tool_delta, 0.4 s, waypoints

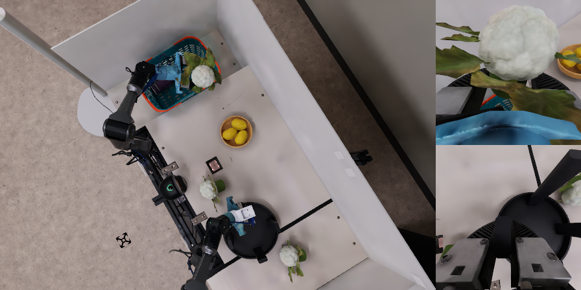R 128 1336 -154, 53 84 14, 35 -6 -93, 16. L -73 1220 428, 89 43 11, -2 30 -95, 58. Camera 1597, 0 99 10, 100 0 0

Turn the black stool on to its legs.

R515501480501501501484 L500500500500500500459
